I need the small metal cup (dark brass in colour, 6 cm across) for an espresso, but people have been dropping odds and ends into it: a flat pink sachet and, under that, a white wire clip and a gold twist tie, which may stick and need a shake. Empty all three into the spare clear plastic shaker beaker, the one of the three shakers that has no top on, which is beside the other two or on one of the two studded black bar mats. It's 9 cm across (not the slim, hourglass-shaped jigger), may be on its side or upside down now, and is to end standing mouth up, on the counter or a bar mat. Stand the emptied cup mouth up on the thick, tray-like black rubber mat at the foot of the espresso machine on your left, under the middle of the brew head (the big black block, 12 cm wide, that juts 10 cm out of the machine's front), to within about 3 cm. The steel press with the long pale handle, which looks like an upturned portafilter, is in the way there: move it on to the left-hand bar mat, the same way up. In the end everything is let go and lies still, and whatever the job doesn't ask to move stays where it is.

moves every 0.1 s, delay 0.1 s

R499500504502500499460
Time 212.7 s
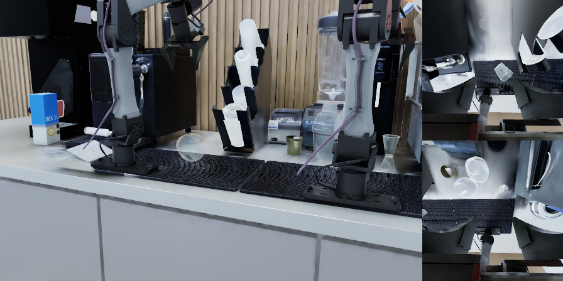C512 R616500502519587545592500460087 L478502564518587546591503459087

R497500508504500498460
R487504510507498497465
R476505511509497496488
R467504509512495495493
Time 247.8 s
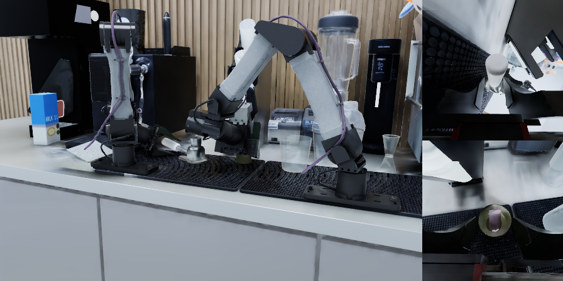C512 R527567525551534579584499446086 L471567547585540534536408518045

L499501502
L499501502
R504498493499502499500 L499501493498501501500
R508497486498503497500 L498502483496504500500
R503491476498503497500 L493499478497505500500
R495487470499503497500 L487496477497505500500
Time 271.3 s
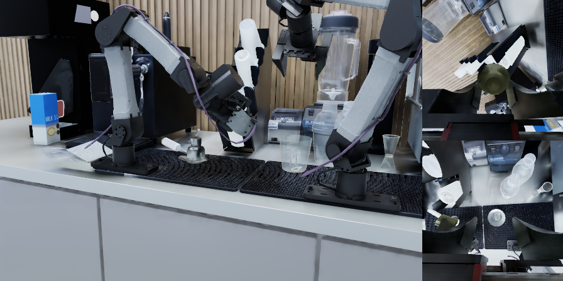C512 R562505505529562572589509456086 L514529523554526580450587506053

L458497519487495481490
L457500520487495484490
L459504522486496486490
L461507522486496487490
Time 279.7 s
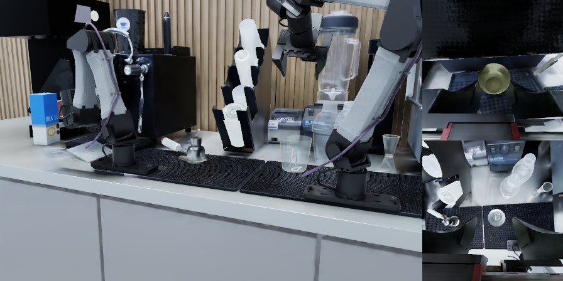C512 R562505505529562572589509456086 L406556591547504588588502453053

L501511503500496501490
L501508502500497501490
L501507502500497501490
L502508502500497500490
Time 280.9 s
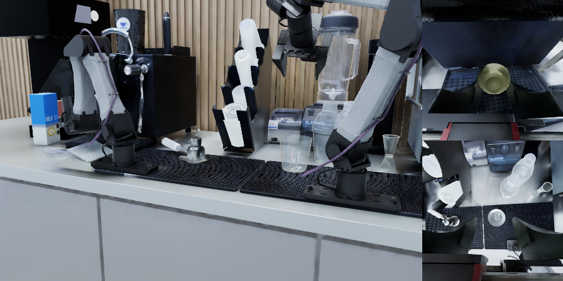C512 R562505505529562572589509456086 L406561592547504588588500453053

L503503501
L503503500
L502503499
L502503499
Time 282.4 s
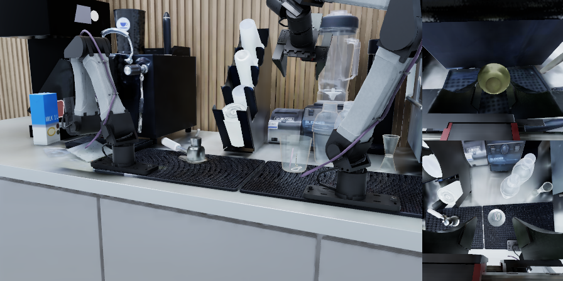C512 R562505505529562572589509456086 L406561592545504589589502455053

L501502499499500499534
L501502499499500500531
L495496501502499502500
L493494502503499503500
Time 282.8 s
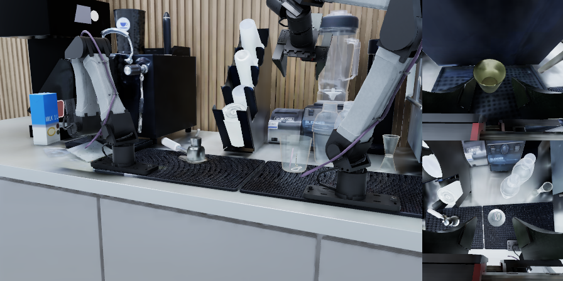C512 R562505505529562572589509456086 L408564592546506589589496455086

L493493502503499504500
L494493502503499504500
L497495497502501502500
L499497491500503500500
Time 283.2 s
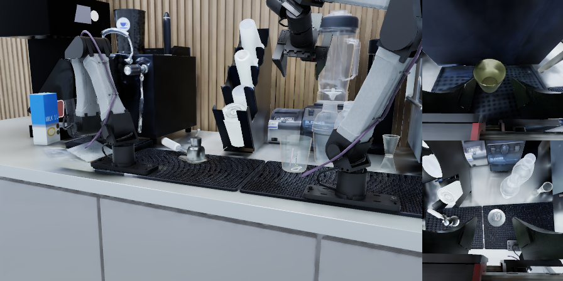C512 R562505505529562572589509456086 L408564592546506589589497455086

L495495480500503499500
L494492473499504498500
L496490475500504499500
L500490478501504499500
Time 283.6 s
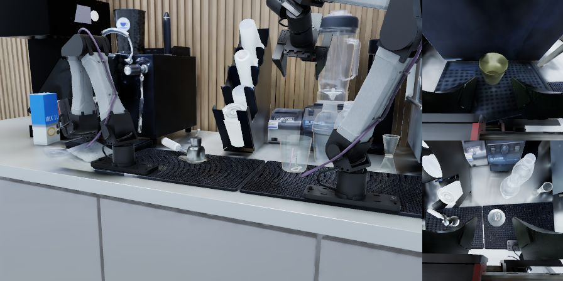C512 R562505505529562572589509456086 L404563587544507590590496457086

L503492481501504498500
L502493483501504498500
L503492487502504499500
L503490489502504500500
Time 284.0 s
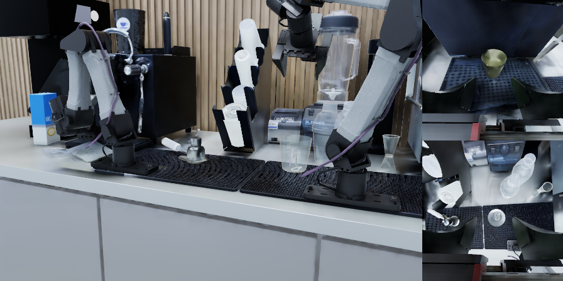C512 R562505505529562572589509456086 L402562583543507590590496457086

L500488490503503501500
L497485492504503502500
L494482495505503503500
L497485498505503502500
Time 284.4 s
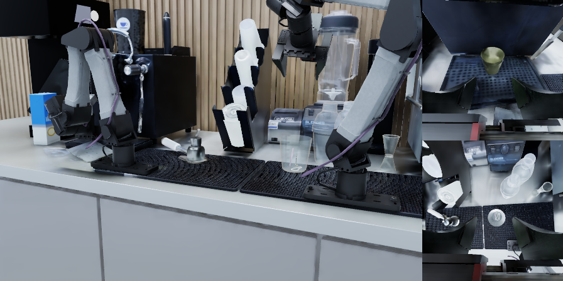C512 R562505505529562572589509456086 L401561580542508590591497458086

L500487498504503501500
L502488499504504500500
L502488499504504500500
L502488499504504500500
L502488499504503500500
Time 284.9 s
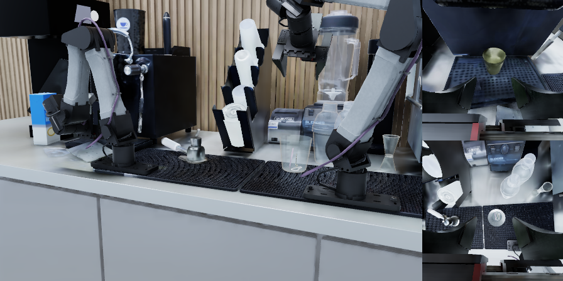C512 R562505505529562572589509456086 L400561580543507590590498457086

L501489499503503501500
L500491500503502501500
L499495500
hold
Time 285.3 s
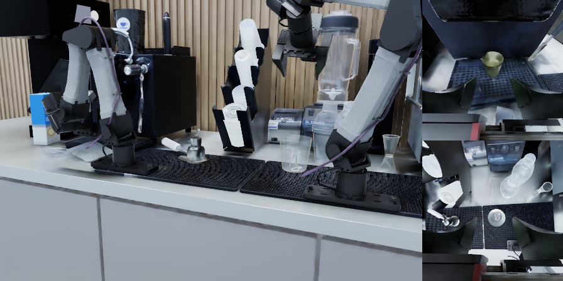C512 R562505505529562572589509456086 L400558580545505589589500455086

hold
hold
hold
L499502500
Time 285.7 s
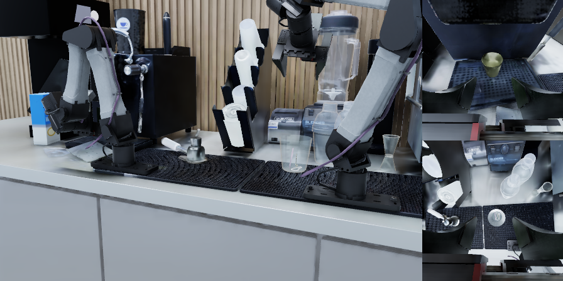C512 R562505505529562572589509456086 L400557579545504589589501455086

L500502500
L500503500
L500503500
L500503500
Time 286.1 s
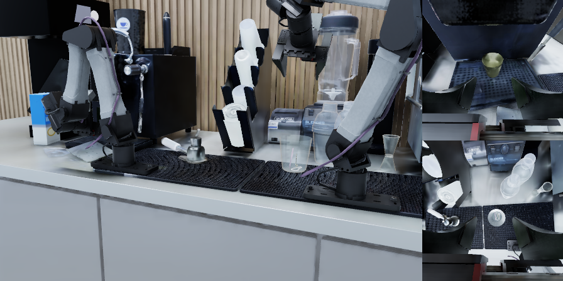C512 R562505505529562572589509456086 L400557580545504589589501455086

L501503500
L501503500
L501502500
L501502500
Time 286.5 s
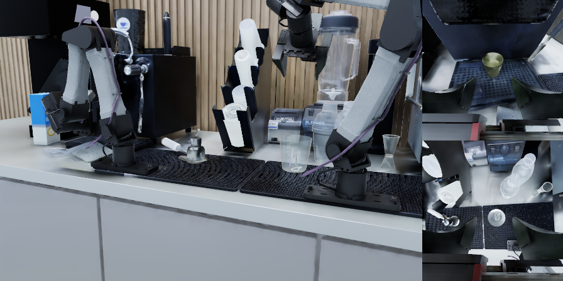C512 R562505505529562572589509456086 L400557580545504589589501455086

hold
hold
hold
hold
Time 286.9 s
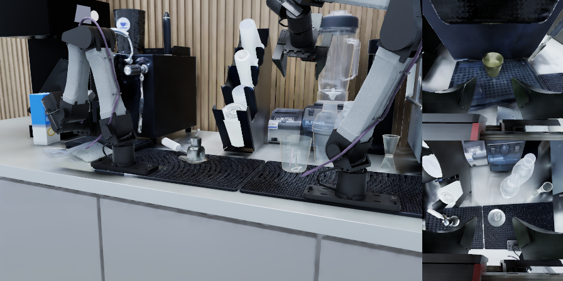C512 R562505505529562572589509456086 L400557580545504589589501455086

hold
hold
hold
hold
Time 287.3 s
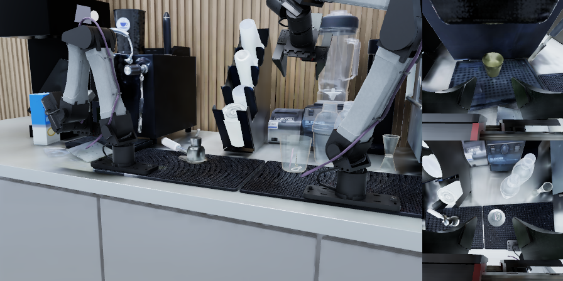C512 R562505505529562572589509456086 L400557580545504589589501455086

hold
hold
hold
hold
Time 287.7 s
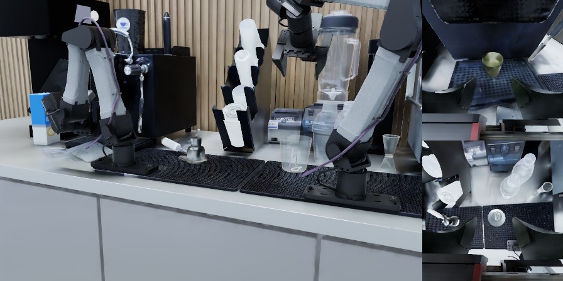C512 R562505505529562572589509456086 L400557580545504589589500455086

hold
hold
hold
hold
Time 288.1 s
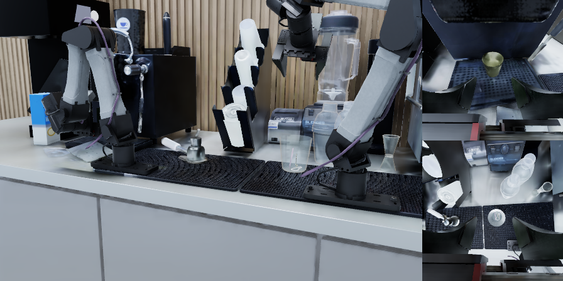C512 R562505505529562572589509456086 L400558580545504589589500455086

done
